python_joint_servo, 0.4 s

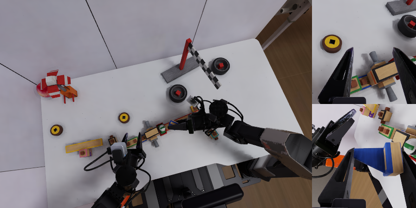R joints 37 99 -42 -39 40 54, 262 4 161, 18 95 -26, 32 -30 -90, 50. L joints -51 73 -25 -26 30 -26, 263 155 163, 87 -30 -40, -21 -94 27, 49. Camera 177 86 823, 27 -7 -96, -26 -97 0
right.servo_j([0.644, 1.726, -0.739, -0.688, 0.702, 0.942])
right.gripper.move(0.050)
left.servo_j([-0.888, 1.273, -0.445, -0.458, 0.517, -0.456])
left.gripper.move(0.049)

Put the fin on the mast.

right.servo_j([0.687, 1.919, -1.020, -0.602, 0.775, 1.045])
right.gripper.move(0.034)
left.servo_j([-0.885, 1.337, -0.357, -0.694, 0.446, -0.302])
